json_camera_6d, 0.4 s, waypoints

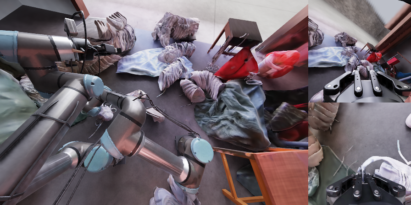R -587 20 858, -28 14 95, 86 47 18, 6. L -178 -248 441, 69 -32 65, 72 21 -66, 27. Camera 953, 3 -36 -93
{"right": {"position": [-0.587, 0.020, 0.858], "rotation": [0.423, -0.871, 0.250, 0.863, 0.472, 0.183], "gripper": 0.006}, "left": {"position": [-0.178, -0.248, 0.441], "rotation": [-0.079, -0.923, -0.376, 0.720, 0.208, -0.662], "gripper": 0.027}}

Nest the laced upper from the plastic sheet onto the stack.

{"right": {"position": [-0.489, -0.052, 0.855], "rotation": [0.829, -0.521, 0.202, 0.546, 0.832, -0.096], "gripper": 0.000}, "left": {"position": [-0.178, -0.248, 0.441], "rotation": [-0.081, -0.923, -0.376, 0.720, 0.207, -0.662], "gripper": 0.027}}
